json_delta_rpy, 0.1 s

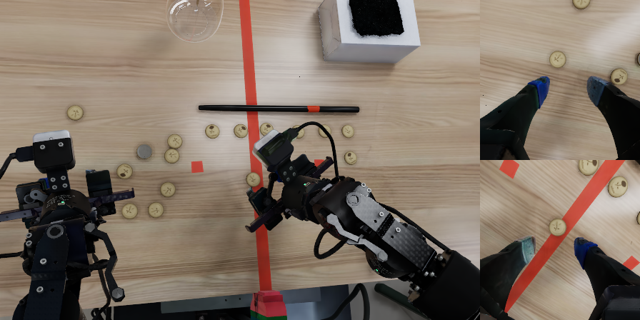R 255 0 31, 31 23 -92, 59 -81 0, 44. L 268 292 40, 52 8 -85, 15 -99 0, 45. Camera 151 201 701, 20 -24 -95, -6 -97 23

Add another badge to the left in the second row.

{"right": {"grip": 0.49}, "left": {"position": {"x": 0.5, "y": 1.4, "z": -0.9}, "grip": 0.50}}
